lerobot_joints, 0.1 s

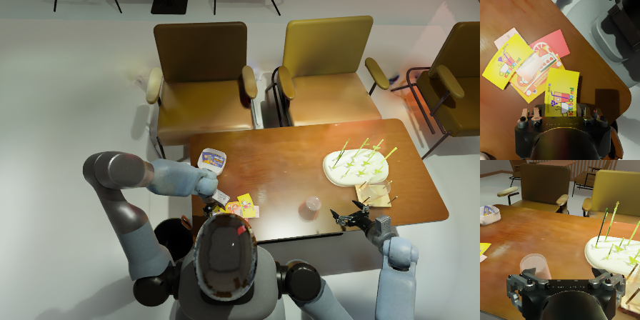R joints -132 50 110 121 53 -32 -49, 305 -456 164, 75 30 -58, 38 -92 1, 103. L joints 100 75 -62 -122 -64 15 33, 311 63 45, -4 -9 -100, -82 56 -2, 58. Camera -95 -15 1231, 50 -2 -87, -1 -100 2
{"right_j1.pos": -131.9, "right_j2.pos": 50.1, "right_j3.pos": 109.7, "right_j4.pos": 121.4, "right_j5.pos": 52.9, "right_j6.pos": -32.0, "right_j7.pos": -48.9, "right_grip.pos": 100, "left_j1.pos": 99.8, "left_j2.pos": 75.4, "left_j3.pos": -62.2, "left_j4.pos": -122.1, "left_j5.pos": -63.5, "left_j6.pos": 14.8, "left_j7.pos": 32.6, "left_grip.pos": 56}

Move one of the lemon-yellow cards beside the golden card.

{"right_j1.pos": -131.9, "right_j2.pos": 50.1, "right_j3.pos": 109.7, "right_j4.pos": 121.4, "right_j5.pos": 52.9, "right_j6.pos": -32.0, "right_j7.pos": -48.9, "right_grip.pos": 100, "left_j1.pos": 100.8, "left_j2.pos": 75.2, "left_j3.pos": -62.1, "left_j4.pos": -120.1, "left_j5.pos": -54.6, "left_j6.pos": 9.6, "left_j7.pos": 36.6, "left_grip.pos": 46}
